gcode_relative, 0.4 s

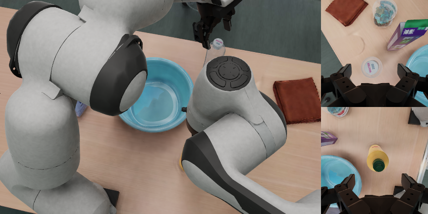R 193 -22 275, -3 6 -100, -99 -13 2, 85. L 535 -35 215, -20 -33 -92, -84 55 -1, 85. Camera -59 11 1061, 37 8 -92, 21 -98 0

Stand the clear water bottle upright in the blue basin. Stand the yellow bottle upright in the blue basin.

T1 G91 G1 X0.0 Y-0.2 Z0.0 A0.1 B0.1 C0.1 S85.0
T2 G91 G1 X0.1 Y-0.2 Z0.8 A0.0 B0.2 C0.0 S85.0
